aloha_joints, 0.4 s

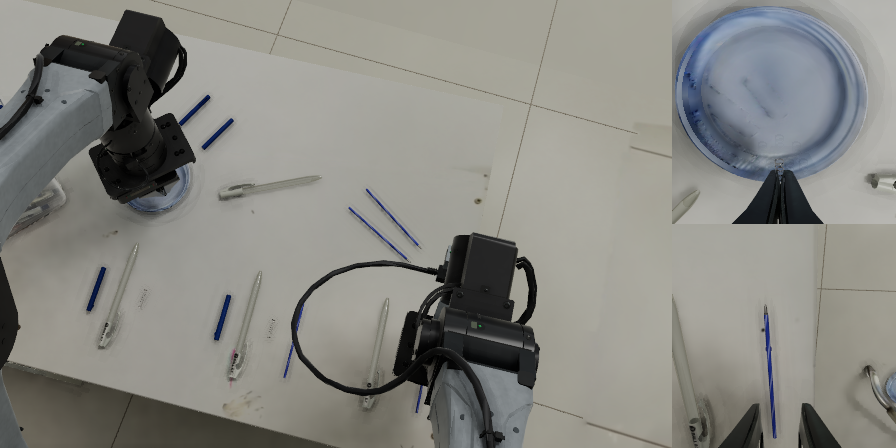R joints 0 83 51 -51 0 2, 256 -193 65, 13 0 -99, -4 -100 0, 20. L joints -2 120 91 -63 0 -44, 386 175 44, -3 0 -100, 66 -75 -2, 3. Camera 134 -104 812, 31 7 -95, 22 -97 0
[-0.034, 2.089, 1.588, -1.103, 0.002, -0.763, 0.03, -0.003, 1.443, 0.882, -0.886, 0.002, 0.029, 0.20]

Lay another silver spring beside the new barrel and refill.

[-0.230, 1.978, 1.536, -1.143, 0.001, -0.814, 0.00, -0.177, 1.367, 1.057, -1.106, -0.002, -0.021, 0.21]
